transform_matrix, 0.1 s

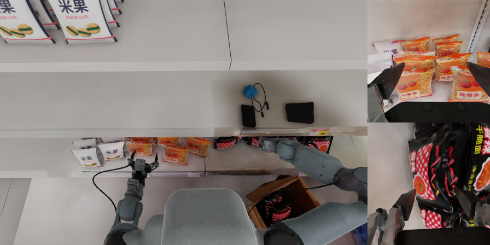R 521 -423 97, 51 -4 -86, 84 -16 51, 68. L 416 222 232, 95 -13 -30, -14 -99 -3, 101. Camera 22 37 1323, 45 0 -89, -1 -100 -1
right matrix: 0.160 0.843 0.513 0.521 0.986 -0.161 -0.042 -0.423 0.047 0.512 -0.857 0.097; gripper: 0.068
left matrix: 0.290 -0.141 0.947 0.416 -0.071 -0.990 -0.125 0.222 0.954 -0.031 -0.297 0.232; gripper: 0.101

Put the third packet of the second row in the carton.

right matrix: 0.160 0.851 0.500 0.525 0.986 -0.161 -0.041 -0.427 0.046 0.499 -0.865 0.082; gripper: 0.069
